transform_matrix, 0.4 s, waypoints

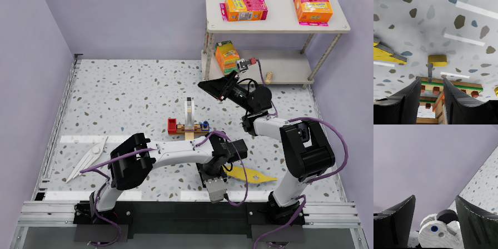R 368 -40 284, 46 84 28, 56 -3 -83, 58. L 158 -60 61, 0 1 -100, -27 96 1, 34. Camera -170 15 961, 49 0 -87, 0 -100 1
right matrix: 0.687 0.563 0.459 0.368 -0.537 -0.032 0.843 -0.040 0.489 -0.826 0.281 0.284; gripper: 0.058
left matrix: -0.964 -0.267 -0.004 0.158 -0.267 0.964 0.011 -0.060 0.001 0.012 -1.000 0.061; gripper: 0.034

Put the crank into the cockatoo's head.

right gripper: 0.059
left matrix: -0.962 -0.275 0.000 0.159 -0.275 0.961 -0.008 -0.063 0.002 -0.008 -1.000 0.040
